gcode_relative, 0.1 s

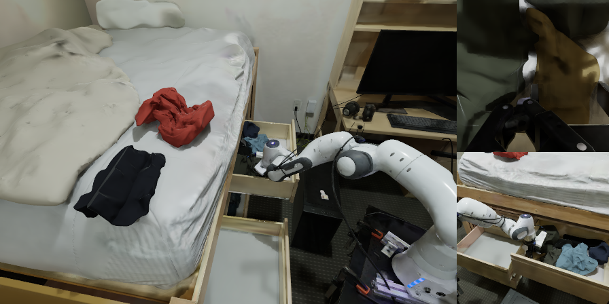R 703 -261 -588, 6 -13 -99, -89 -45 0, 64. Camera 340 667 484, 43 -62 -65, -82 -57 0

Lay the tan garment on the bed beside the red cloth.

G91 G1 X-0.2 Y-0.2 Z-2.0 A0.0 B0.0 C0.0 S64.6
